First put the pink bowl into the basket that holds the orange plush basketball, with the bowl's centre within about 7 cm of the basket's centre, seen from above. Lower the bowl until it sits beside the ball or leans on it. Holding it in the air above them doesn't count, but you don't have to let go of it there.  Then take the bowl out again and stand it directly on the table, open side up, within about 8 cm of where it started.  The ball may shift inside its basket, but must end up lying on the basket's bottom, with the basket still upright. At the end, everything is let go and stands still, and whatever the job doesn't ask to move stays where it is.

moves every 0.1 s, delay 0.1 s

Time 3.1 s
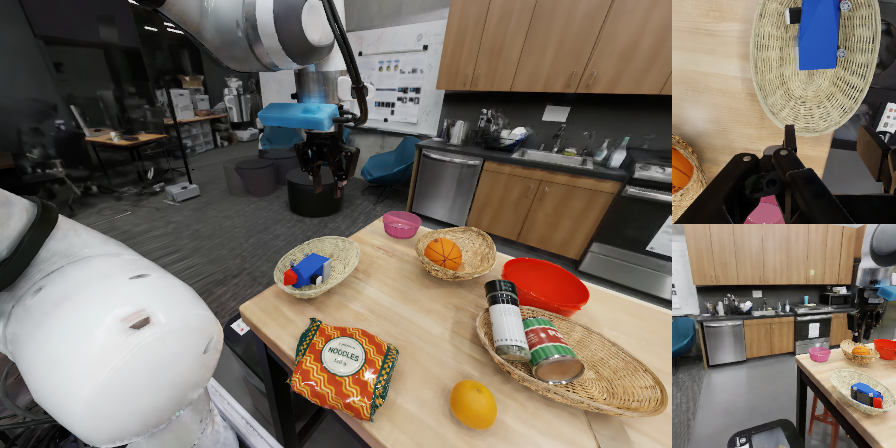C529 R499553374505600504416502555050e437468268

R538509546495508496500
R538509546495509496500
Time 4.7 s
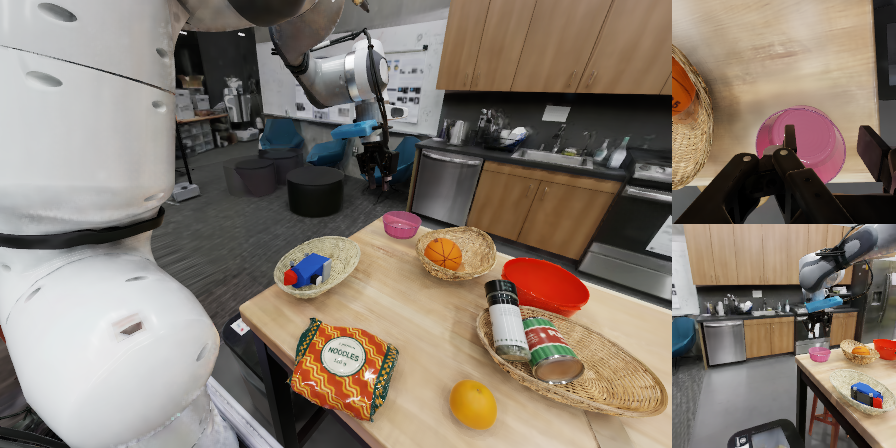C529 R533567419515598484439522577050e472477324

R527528533497502499500
R525529530497502499500
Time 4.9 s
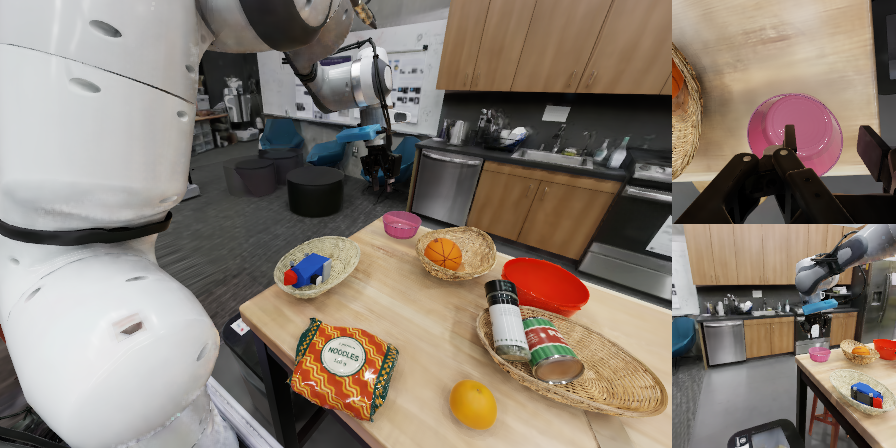C529 R536571423514598484440522577050e476481328

R520522523497502499500
R517520519497501498500
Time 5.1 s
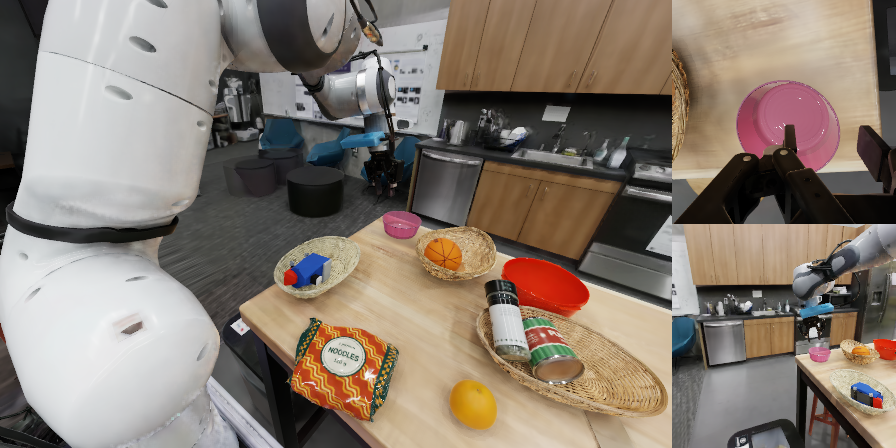C529 R539576427514598483440522577050e478485333

R514516515497501498500
R511514512498501498500
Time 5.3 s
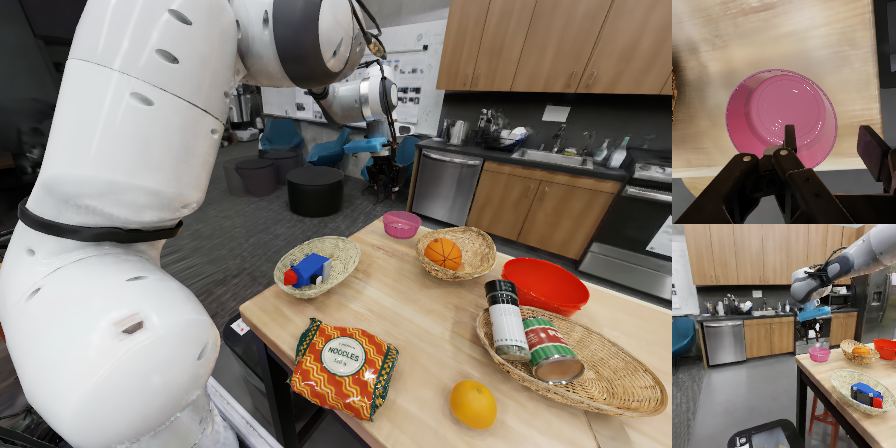C529 R541579430514598483440522577050e480488336

R510513510498501498500
R510511508498501498500
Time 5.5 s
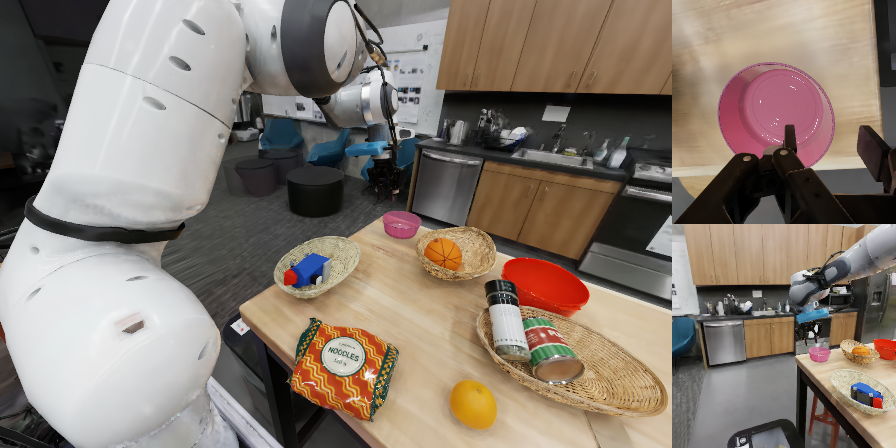C529 R542582431514598483440522577050e481490338

R509509507
R509508507
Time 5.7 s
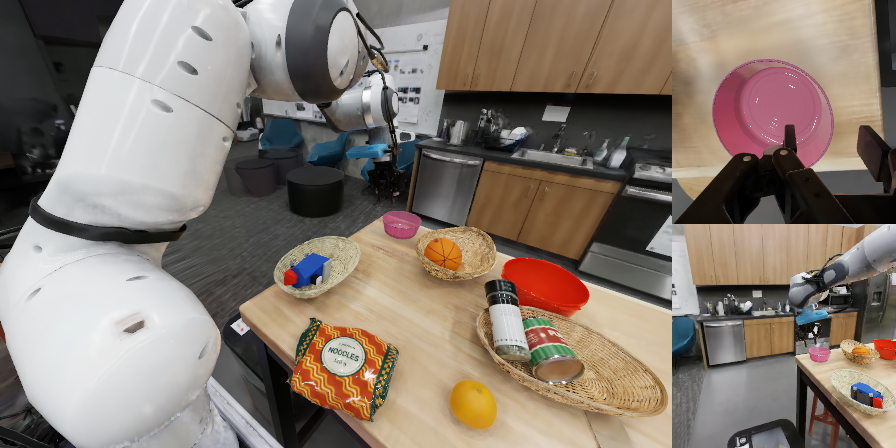C529 R542584432513597482440522577050e482492339

R509507506
R509507506
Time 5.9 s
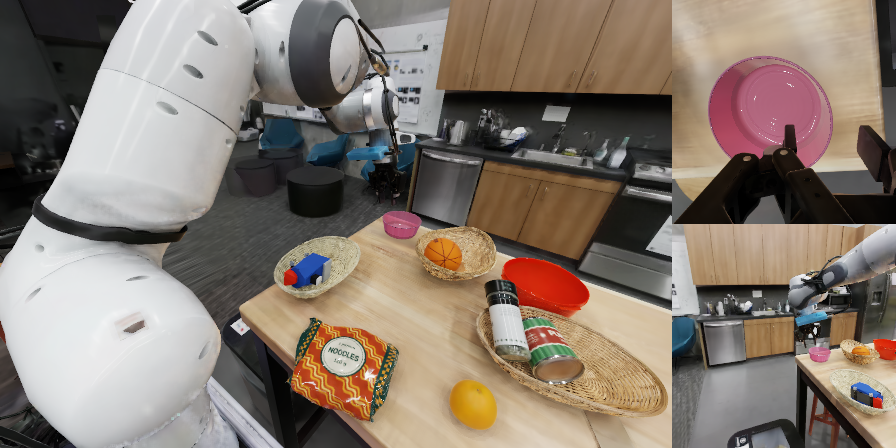C529 R543585433513597482440522577050e483493340

R508507506
R507505505
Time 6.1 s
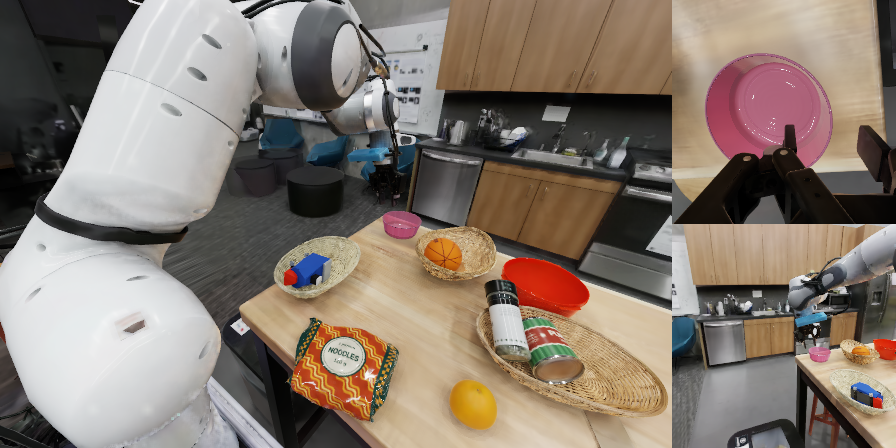C529 R543586433513597482440522577050e483494340

R507502505
R506500504
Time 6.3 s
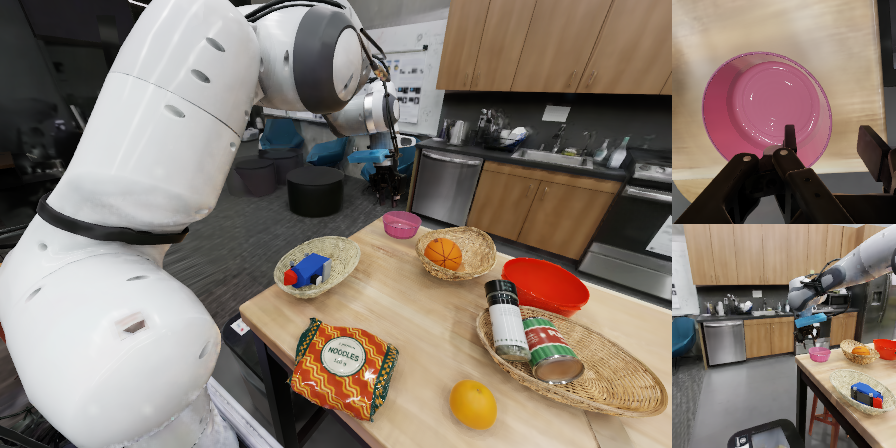C529 R544587434513597482440522577050e483494341

R506499503
R506499503
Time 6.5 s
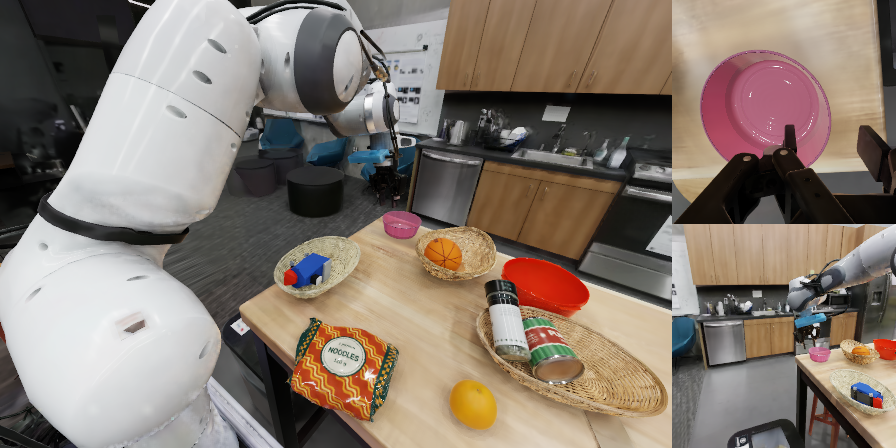C529 R544587434513597482440522577050e483495341

R506499502
R504500502
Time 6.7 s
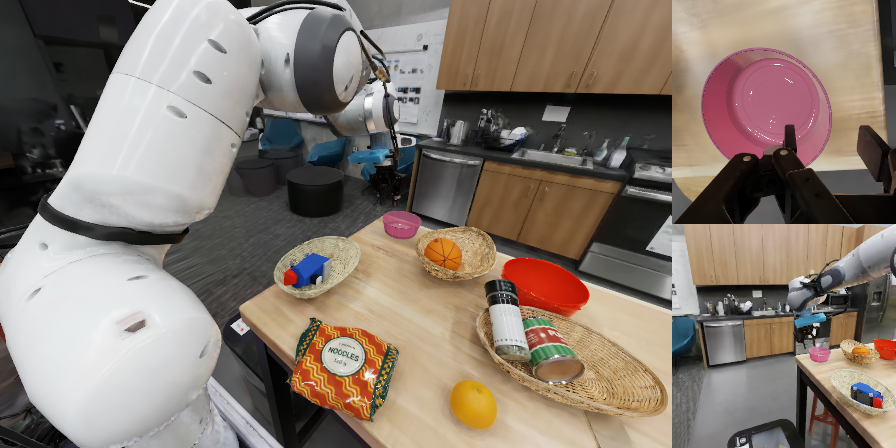C529 R544587434514597482441523577050e483495341

R502500501
hold
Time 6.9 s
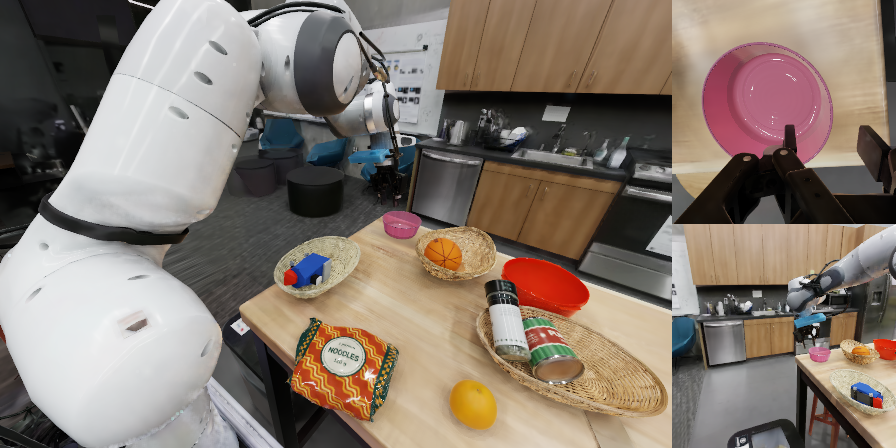C529 R545587435515597482441524577050e483495342

hold
R500499498
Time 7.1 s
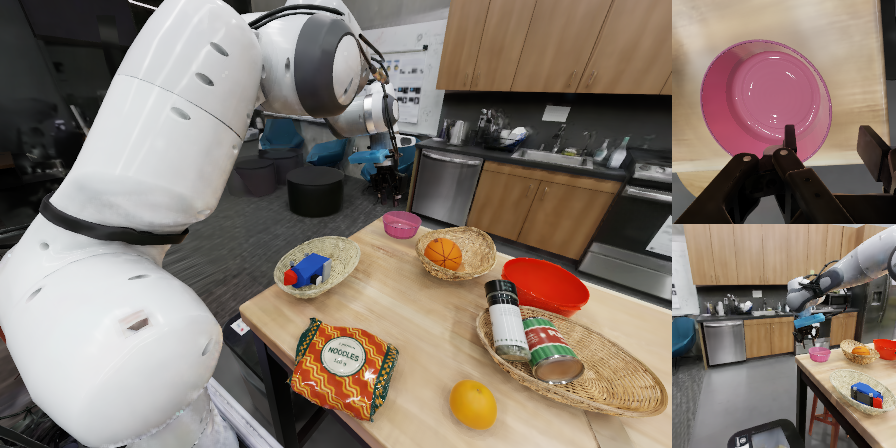C529 R545587435516597482441524577050e483496342

R500499498
hold
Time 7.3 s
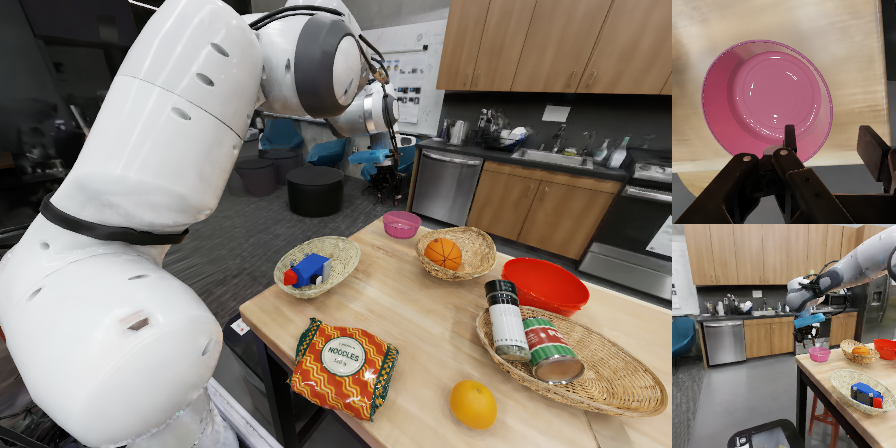C529 R545587435516597481441524577050e483496342

hold
hold
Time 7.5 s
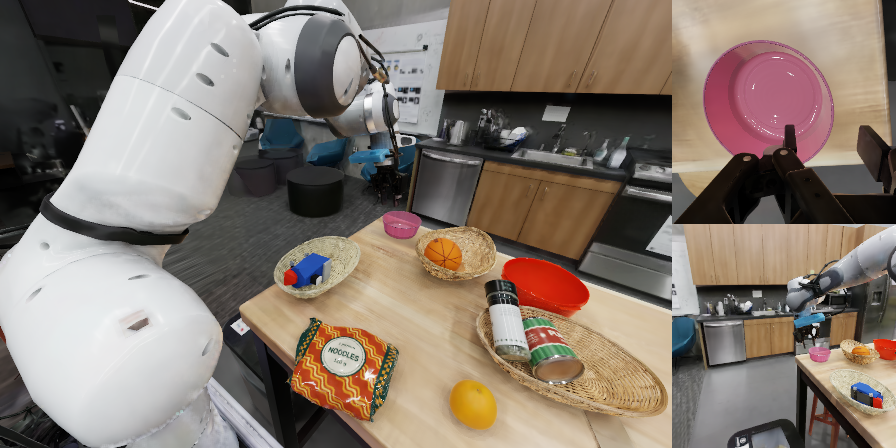C529 R545587435515597481441525577050e483496342

hold
R497512498
R495524497
R497533496
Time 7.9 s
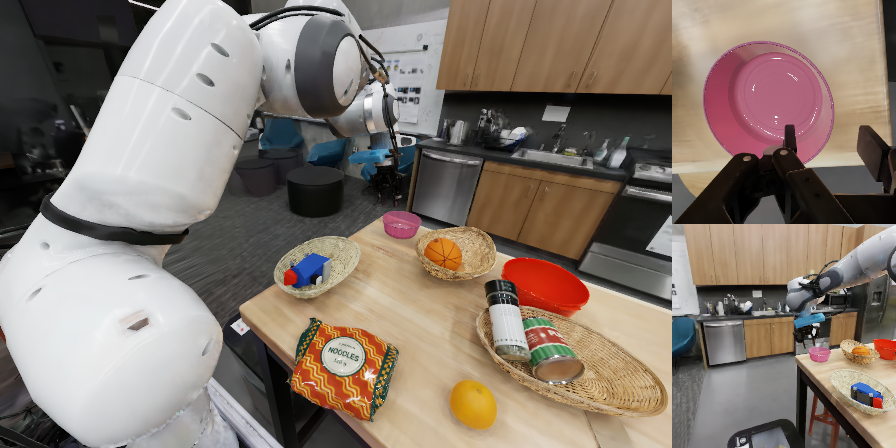C529 R545588434515597480441525577050e483496342

R499538496
R501528497502500499460
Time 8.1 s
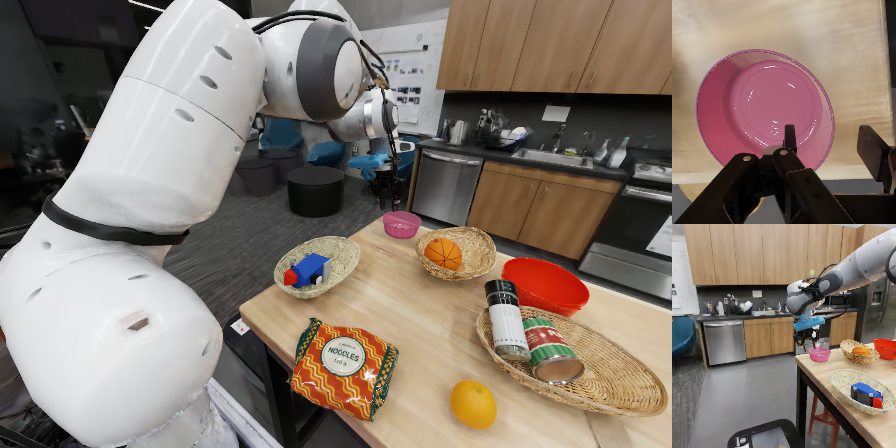C529 R544592434514597479441525577050e484497343

R502517499502500499460
R501506500503500499460
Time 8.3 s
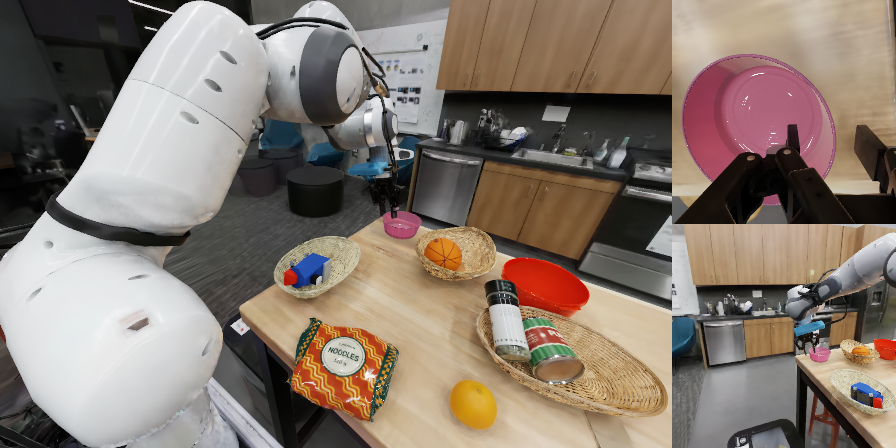C529 R545597433514597478441526577041e484498344

R501501501503500499464
R500500501503500499475
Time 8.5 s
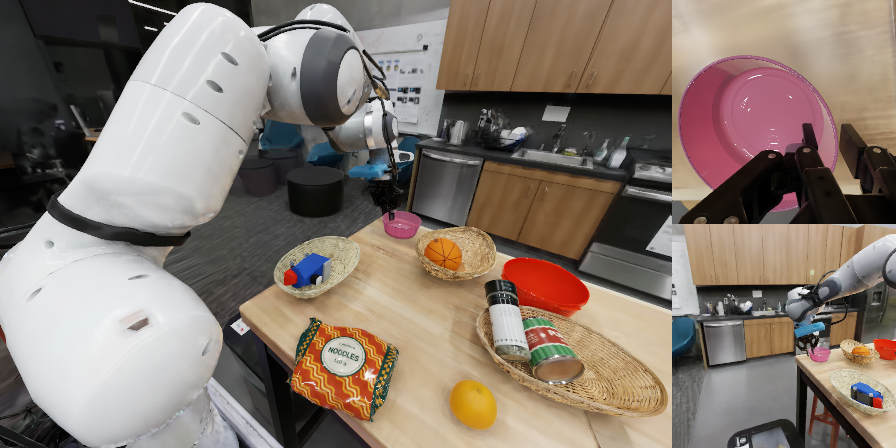C529 R545598433514597478442526577020e484499344

R500500501503500499485
R500500500502499499495
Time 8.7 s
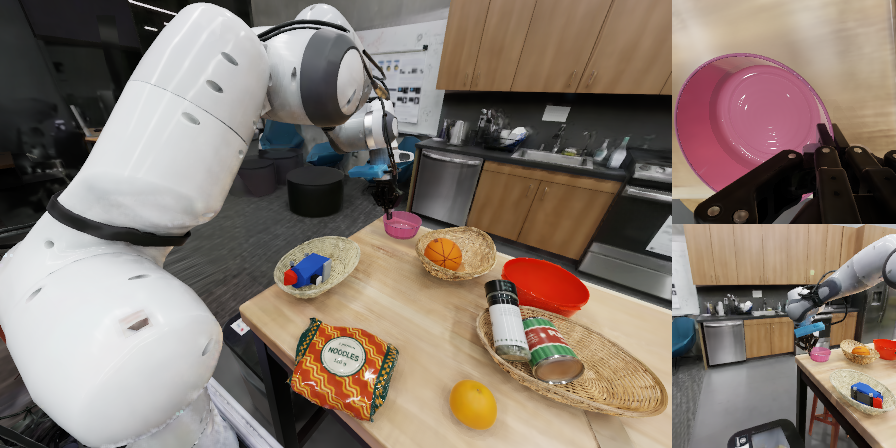C529 R545598433515597479442525577004e484499344

R499500498
R499500497
